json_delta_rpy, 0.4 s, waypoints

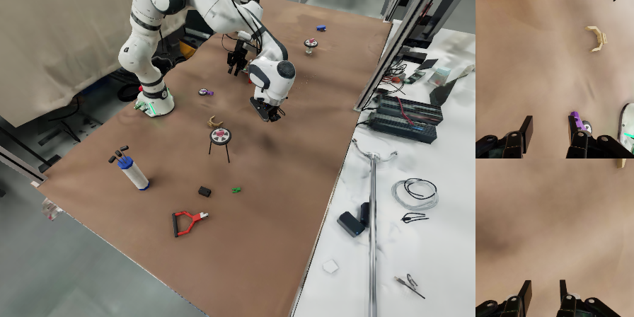R 582 -376 77, -23 22 -95, -87 38 30, 37. L 279 -186 115, -9 -62 -78, -39 -70 60, 44. Camera 855 -1124 852, -29 49 -82, 87 49 -2

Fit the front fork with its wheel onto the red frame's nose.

{"right": {"position": {"x": 36.8, "y": -138.7, "z": 5.9}, "rotation": {"roll": -14.8, "pitch": 4.8, "yaw": -9.1}}, "left": {"position": {"x": -77.6, "y": -53.1, "z": -41.3}, "rotation": {"roll": -0.4, "pitch": 19.4, "yaw": 19.9}}}
